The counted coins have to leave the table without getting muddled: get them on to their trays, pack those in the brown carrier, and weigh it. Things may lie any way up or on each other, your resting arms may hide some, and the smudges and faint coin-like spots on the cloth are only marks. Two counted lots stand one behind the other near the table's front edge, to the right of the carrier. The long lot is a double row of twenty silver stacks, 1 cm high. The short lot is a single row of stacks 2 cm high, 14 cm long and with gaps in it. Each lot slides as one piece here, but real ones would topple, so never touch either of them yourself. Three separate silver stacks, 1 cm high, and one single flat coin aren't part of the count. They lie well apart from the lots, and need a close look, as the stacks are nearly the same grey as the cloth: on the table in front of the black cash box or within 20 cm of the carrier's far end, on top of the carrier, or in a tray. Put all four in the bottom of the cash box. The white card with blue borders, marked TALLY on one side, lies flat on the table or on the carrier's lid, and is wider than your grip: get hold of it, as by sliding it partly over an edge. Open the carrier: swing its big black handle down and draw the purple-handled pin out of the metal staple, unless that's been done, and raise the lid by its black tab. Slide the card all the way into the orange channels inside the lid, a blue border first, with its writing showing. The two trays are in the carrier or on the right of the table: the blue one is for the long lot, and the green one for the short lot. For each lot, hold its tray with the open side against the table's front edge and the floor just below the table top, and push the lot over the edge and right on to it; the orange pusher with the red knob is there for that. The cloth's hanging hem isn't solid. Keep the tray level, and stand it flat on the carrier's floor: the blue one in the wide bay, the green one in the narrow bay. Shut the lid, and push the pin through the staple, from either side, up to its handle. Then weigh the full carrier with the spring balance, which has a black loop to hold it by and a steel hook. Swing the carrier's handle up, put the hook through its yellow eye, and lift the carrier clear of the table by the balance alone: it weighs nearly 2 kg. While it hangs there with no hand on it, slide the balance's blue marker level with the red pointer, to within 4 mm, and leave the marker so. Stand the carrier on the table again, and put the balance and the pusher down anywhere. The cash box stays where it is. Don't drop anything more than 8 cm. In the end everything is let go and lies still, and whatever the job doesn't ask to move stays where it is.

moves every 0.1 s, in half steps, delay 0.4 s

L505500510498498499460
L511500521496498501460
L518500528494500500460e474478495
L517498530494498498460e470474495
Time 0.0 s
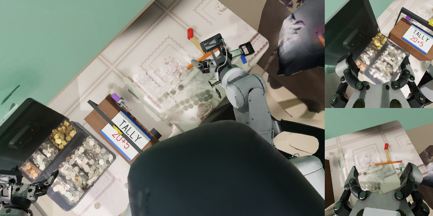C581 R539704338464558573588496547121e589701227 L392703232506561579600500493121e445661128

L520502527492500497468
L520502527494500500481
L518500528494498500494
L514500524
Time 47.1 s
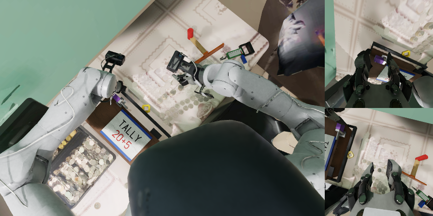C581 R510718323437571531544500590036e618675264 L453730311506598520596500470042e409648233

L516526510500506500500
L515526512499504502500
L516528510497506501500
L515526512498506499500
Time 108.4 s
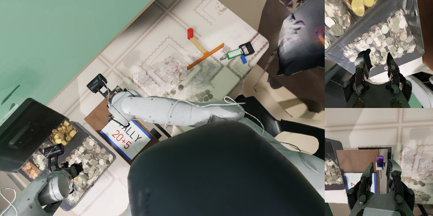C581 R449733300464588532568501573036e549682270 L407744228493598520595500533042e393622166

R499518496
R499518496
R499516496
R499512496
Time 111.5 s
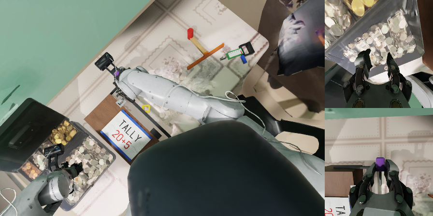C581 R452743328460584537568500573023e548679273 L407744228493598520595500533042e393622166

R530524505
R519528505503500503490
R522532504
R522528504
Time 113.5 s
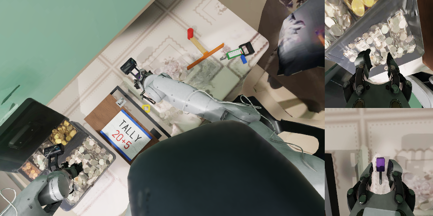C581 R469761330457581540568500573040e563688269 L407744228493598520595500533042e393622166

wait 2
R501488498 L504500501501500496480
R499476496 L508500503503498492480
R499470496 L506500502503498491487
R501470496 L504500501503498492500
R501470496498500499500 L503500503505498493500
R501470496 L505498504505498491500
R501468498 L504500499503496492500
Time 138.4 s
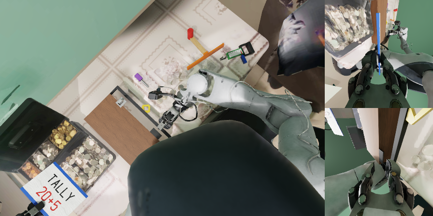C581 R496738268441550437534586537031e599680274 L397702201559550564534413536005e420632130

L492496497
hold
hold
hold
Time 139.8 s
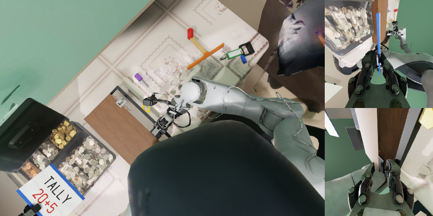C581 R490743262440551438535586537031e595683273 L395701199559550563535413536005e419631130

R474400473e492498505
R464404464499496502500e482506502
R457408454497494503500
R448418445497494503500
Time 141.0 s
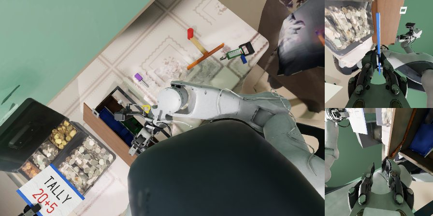C581 R471702242444549433534587536031e583682277 L395701199559550563535413536005e419631130

R449496441496494501500
R452500444
R454508445
R452516444
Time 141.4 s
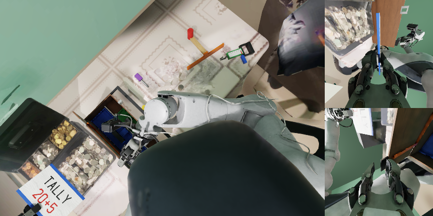C581 R462699233445549432533587536031e573684275 L395701199559550563535413536005e419631130

R458516446498496499500
R459522449
R457530450498496499500
R461532450
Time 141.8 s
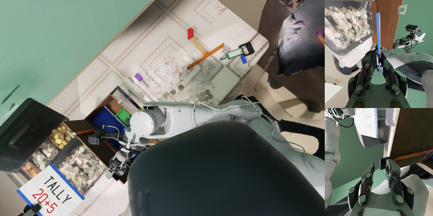C581 R453700223446548430532588535031e563686271 L395701199559550563535413536005e419631130

R463538455e462510458
R463544455498496499500e463510457
R473534463
R476536466
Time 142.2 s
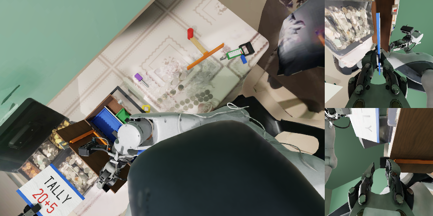C581 R444706214448547429532588535031e555688266 L395701199559550563535413536005e419631130

R472544466497498501500
R484532475
R493510489
R512488519504500501508
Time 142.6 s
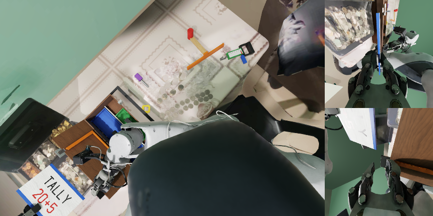C581 R438714207449547428532588535031e548689259 L395701199559550563535413536005e419631130

R528478544506500500508
R536472564508500501505
R525482548506500500500
R523490549518498502500
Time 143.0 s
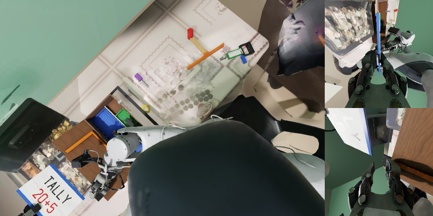C581 R436718204450547427531588535032e546689257 L395701199559550563535413536005e419631130

R528494557531498503500
R523496549526498503500
R523496547526498503500
R530498558535498502500
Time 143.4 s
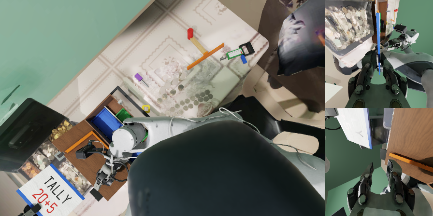C581 R441714214450551430531586540038e551688264 L395701199559550563535413536005e419631130

R522496544525498503500
R521498546525496503500
R528500557533496503500
R521496546526498503500e520486522
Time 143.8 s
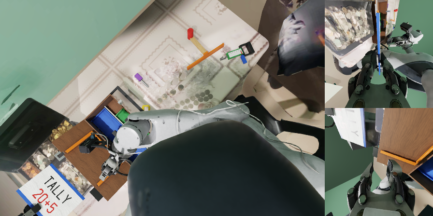C581 R446714224449563441529577557038e555684271 L395701199559550563535413536005e419631130

R524496545525498501500e520486520
R529496555531498503500
R520496545525500503500
R523498547525500503500
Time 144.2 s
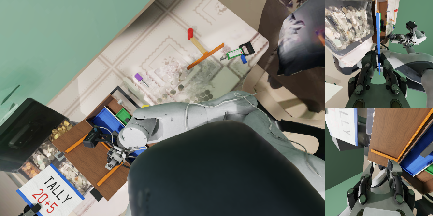C581 R451713234449572453526565572038e559679278 L395701199559550563535413536005e419631130

R528496557533498503500
R521496546525498503500
R523496547525498501500
R529498560533498502500
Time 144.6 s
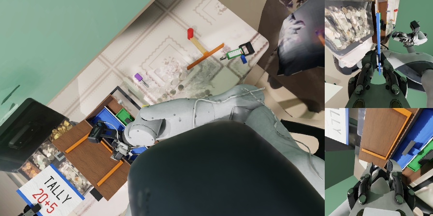C581 R455713243448578466524551582038e563676282 L395701199559550563535413536005e419631130

R522496544525498503500
R522498540523498502500
R520498544526498503500
R521496546525498503500
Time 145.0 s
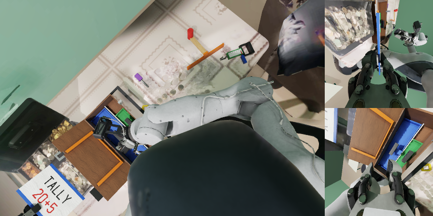C581 R459712254447583482522534591038e568671287 L395701199559550563535413536005e419631130

R514498526515500501500e516496504
R511498523513500500500e513500500
R510498519512498502500
R511498521512498502500
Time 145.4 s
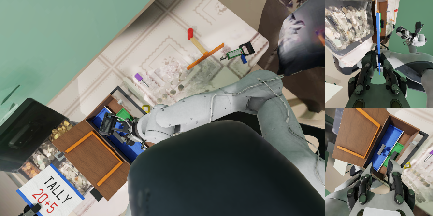C581 R464711263445583496520518596038e572666290 L395701199559550563535413536005e419631130

R511500517510500502500
R508498514508500501500
R506498513508500501500
R505498515508500501500
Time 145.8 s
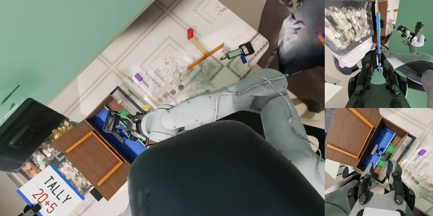C581 R466711268444583504519509598038e575665291 L395701199559550563535413536005e419631130

R508500514506500500500
R507498511506500500500
R502498505
hold
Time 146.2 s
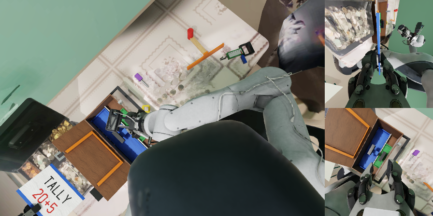C581 R467711270443582508519503598038e577664292 L395701199559550563535413536005e419631130

hold
hold
L508502507497498503496
L514502514495498507496
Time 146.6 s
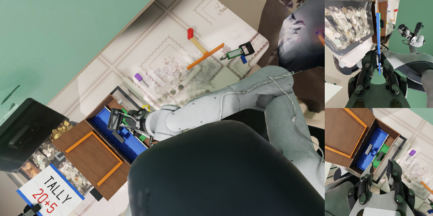C581 R468711272443582511519500598038e578663292 L395701199559550563535413536005e420631130

L518502515495500507496e498458499
L516502514496498505496e492452505
L518504509495500502496
L512504502
L509504505497500501496
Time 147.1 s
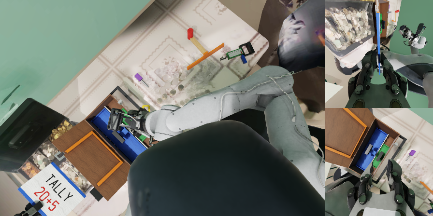C581 R468711272443582511519500598038e578663292 L396701201556553563537415538005e421630129

L509504505e493472508
L510504508497498501496e491468507
L511506504
L511506504497500503496
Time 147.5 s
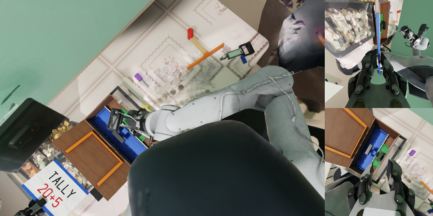C581 R468710272443582511519500598038e577663292 L399702204555555562539417540005e420624130

L509504505
L507502505
L505504504e496486505
L505506504e493486506
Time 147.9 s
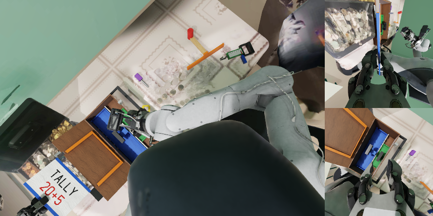C581 R468710272443582511519500598038e577663292 L400703205554557562539418541005e419621131

L508506503
L507506505
L508508503
L507508505499498502496
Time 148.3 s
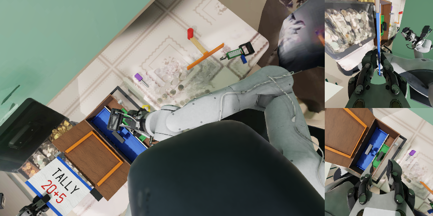C581 R468710272443582511519500598038e577663292 L401703206553558562540418541005e419620131

L507508505
L507506505
L506504502
L504502501
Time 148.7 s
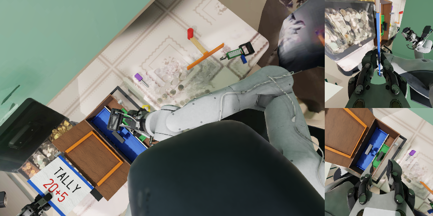C581 R468710272443582511519500598038e577663292 L402704207553558562540419542005e418619131

hold
hold
hold
L500506500
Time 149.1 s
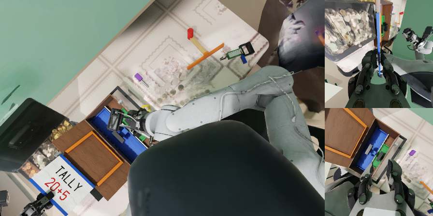C581 R468710272443582511519500598038e577663292 L403705208552558562541419542005e418619131

L502512501
L502514501501500498496
L502514501
L502510505
L504508506
L510506502
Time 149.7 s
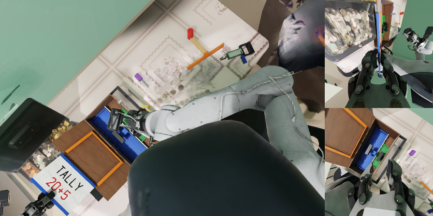C581 R468710272443582511519500598038e577663292 L404707208552558562540419542005e418620132

L513506498
L510504497
L504506501501502498496
L503508503
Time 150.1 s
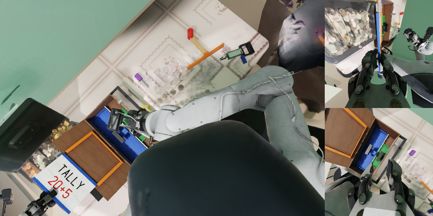C581 R468710272443582511519500598038e577663292 L404709209552557563540418542005e417620132

L504508506501504498496
L504506506499504497496
L503504503
L503506503501502498496
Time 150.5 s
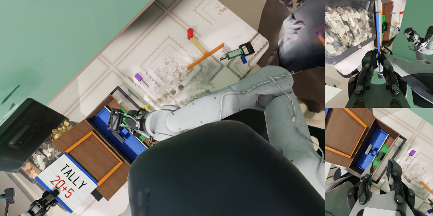C581 R468710272443582511519500598038e577663292 L406710210553557563540418541005e417621132

L503506503
L504508506501502496496
L504508506
L503504503
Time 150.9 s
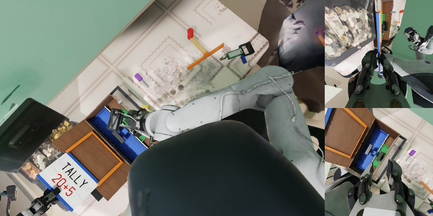C581 R468710272443582511519500598038e577663292 L406711211555556562539417540005e415621134

L503504503501502498496
L502506505
L504506508501502498496
L504506508501502498496
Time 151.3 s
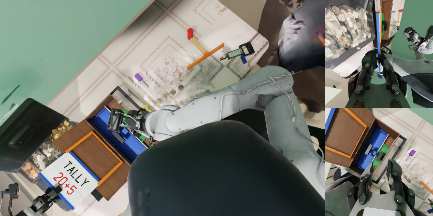C581 R468710272443582511519500598038e577663292 L407712212556555562538416539005e413622135

L501504504
hold
hold
hold
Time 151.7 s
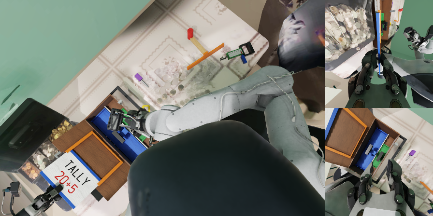C581 R468710272443582511519500598038e577663292 L408713213557554562538416539005e412623136

hold
L506508507503500499496
L512516513503498497496
L511514510
L513512511503500499496
L516514514
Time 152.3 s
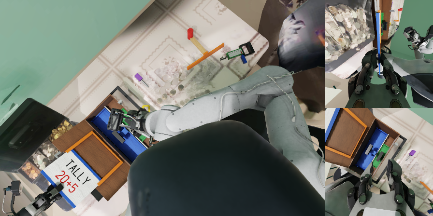C581 R468710272443582511519500598038e577663292 L408713213558553562537415538005e411624137

L519516518
L513510511
L515510512
L518514515
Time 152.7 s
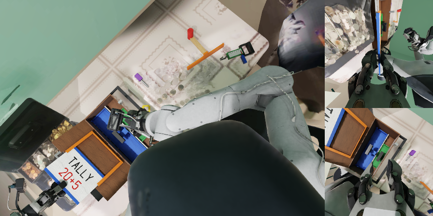C581 R468710272443582511519500598038e577663292 L410716216558551563536414537005e409625138

L521516518
L517514513
L517514513
L518514515
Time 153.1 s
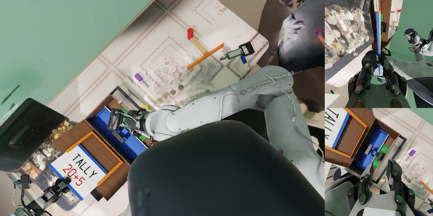C581 R468710272443582511519500598038e577663292 L413718219558551564536414536005e408626140

L518514515
L517512513
L512510507
L508504503499502497514
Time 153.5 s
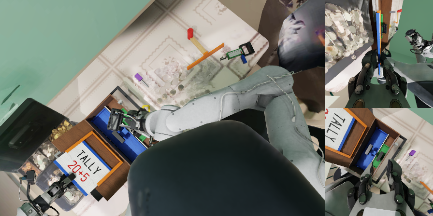C581 R468710272443582511519500598038e577663292 L416721222558551564536414536005e406627142

L504502499499502497514
L501502498500500500512e507508494
Le508508490
hold
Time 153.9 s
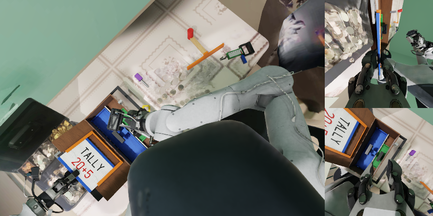C581 R468710272443582511519500598038e577663292 L418723225558551563536414536006e405628144

hold
hold
L497494490
L488488485
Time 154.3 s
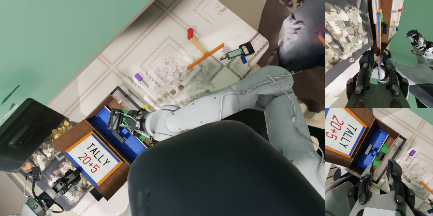C581 R468710272443582511519500598038e577663292 L418723225558551563536414536018e405628143

L481484482
L485490488
L486492486
L485488484
L480486480
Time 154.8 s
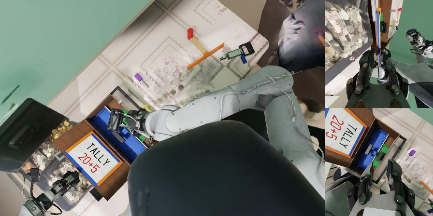C581 R468710272443582511519500598038e577663292 L417722223559551563536414536018e406628142

L486490486
L494496493
L498500499
hold
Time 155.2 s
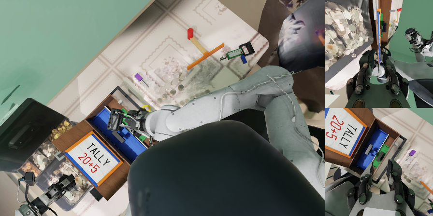C581 R468710272443582511519500598038e577663292 L414719220559551563536414536018e408627140

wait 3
R507504509500502500514 L503492503
R514508520500504500515 L504486506
R520510527500506500510 L508482507
R521510525 L509482505
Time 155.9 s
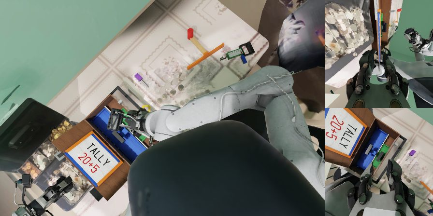C581 R468710272443582511519500598038e578663292 L413718219559551563536414536018e409627139

R519510524500506500500 L509482505
R521510525500506500500 L507482505
R521510525499506502500 L507482505
R518510521 L507486505
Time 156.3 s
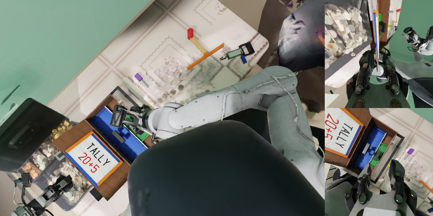C581 R471712276444582513521499598052e581663292 L414716220558551563536414536018e410626138

R518510521500506500500 L505492504
R518510521500506500500
R519510524500506500500
R521510525500506500500
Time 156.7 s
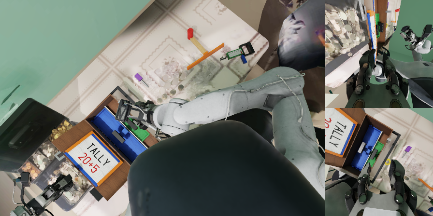C581 R474713280443581515524499597052e585663291 L415713221558551563536414536018e411625137

R521510525502506501500
R521510525502506501500
R521510525500506500500
R518510521e521510489
